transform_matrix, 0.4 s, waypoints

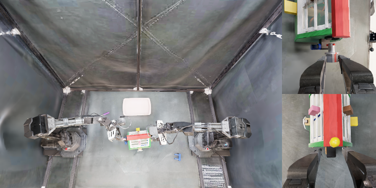R 22 -93 138, -6 57 -82, 99 11 0, 37. L 5 112 135, -37 -55 -75, -85 -12 51, 21. Camera -208 8 1243, 44 -2 -90, 0 -100 3
right matrix: -0.094 0.994 -0.061 0.022 0.817 0.112 0.566 -0.093 0.569 0.003 -0.822 0.138; gripper: 0.037
left matrix: 0.369 -0.853 -0.368 0.005 -0.825 -0.117 -0.554 0.112 0.429 0.508 -0.747 0.135; gripper: 0.021

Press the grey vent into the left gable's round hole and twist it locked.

right matrix: -0.096 0.994 -0.061 0.022 0.812 0.114 0.572 -0.093 0.576 0.005 -0.818 0.139; gripper: 0.038
left matrix: 0.350 -0.862 -0.367 0.005 -0.824 -0.097 -0.558 0.108 0.445 0.498 -0.744 0.138; gripper: 0.000
